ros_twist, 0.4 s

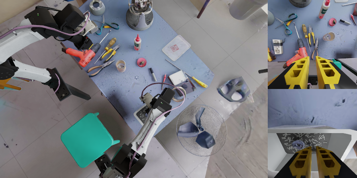R 401 -159 51, 1 0 -100, 99 11 1, 10. L 298 296 233, 37 -3 -93, 11 -99 8, 15. Camera 279 -132 903, 11 16 -98, 83 -56 0

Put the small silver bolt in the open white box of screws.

right_twist: {linear: {x: 0.000, y: 0.002, z: -0.003}, angular: {x: 0.00, y: 0.02, z: 0.01}}
right_gripper: {position: 0.005}
left_twist: {linear: {x: 0.000, y: 0.000, z: 0.000}, angular: {x: 0.00, y: 0.00, z: 0.00}}
left_gripper: {position: 0.015}
